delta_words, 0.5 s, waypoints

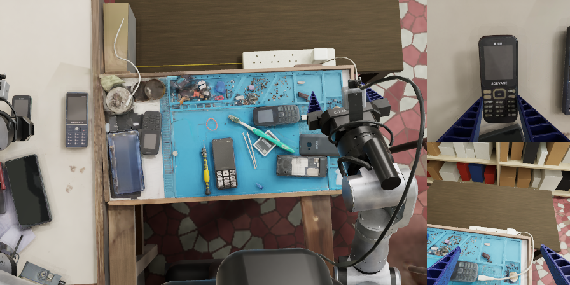R 271 1216 224, -14 59 79, 98 -2 19, 103. L -457 1365 163, 1 97 23, 100 -1 0, 45. Camera 1417, 0 100 9, 100 0 0

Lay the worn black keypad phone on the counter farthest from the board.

L left 12 down 21 away 3 ccw 1 close 45
